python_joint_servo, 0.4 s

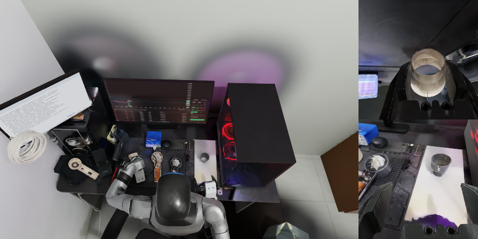R joints 55 -18 15 -46 7 2 2, 175 -138 122, 95 17 -28, 17 -98 -1, 84. L joints -24 54 -30 -3 78 -33 -67, 305 243 30, 48 28 -83, -40 91 8, 40. Camera -151 10 1206, 53 -2 -85, 1 -100 2
right.servo_j([0.956, -0.319, 0.256, -0.802, 0.128, 0.029, 0.029])
right.gripper.move(0.084)
left.servo_j([-0.424, 0.951, -0.523, -0.057, 1.370, -0.582, -1.171])
left.gripper.move(0.040)

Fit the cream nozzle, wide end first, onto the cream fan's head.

left.servo_j([-0.432, 0.965, -0.504, -0.086, 1.301, -0.600, -1.216])
left.gripper.move(0.000)
